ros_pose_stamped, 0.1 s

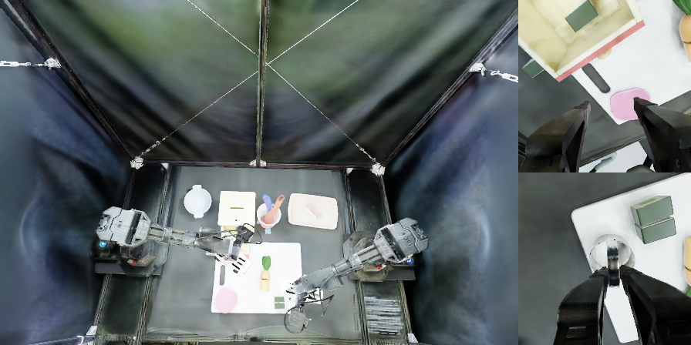R -160 -158 86, -13 3 -99, 25 97 0, 9. L -60 99 134, -6 1 -100, -53 -85 3, 45. Camera -212 11 1236, 44 -1 -90, 2 -100 2
right_pose: {position: {x: -0.1597, y: -0.1579, z: 0.0859}, orientation: {x: -0.124, y: -0.990, z: -0.009, w: 0.067}}
right_gripper: {position: 0.0090}
left_pose: {position: {x: -0.0605, y: 0.0987, z: 0.1342}, orientation: {x: 0.961, y: -0.276, z: -0.029, w: 0.005}}
left_gripper: {position: 0.0451}

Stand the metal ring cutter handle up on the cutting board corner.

right_pose: {position: {x: -0.1606, y: -0.1581, z: 0.0824}, orientation: {x: -0.123, y: -0.990, z: -0.009, w: 0.067}}
right_gripper: {position: 0.0000}
left_pose: {position: {x: -0.0928, y: 0.1033, z: 0.1233}, orientation: {x: 0.927, y: -0.374, z: -0.015, w: 0.005}}
left_gripper: {position: 0.0401}
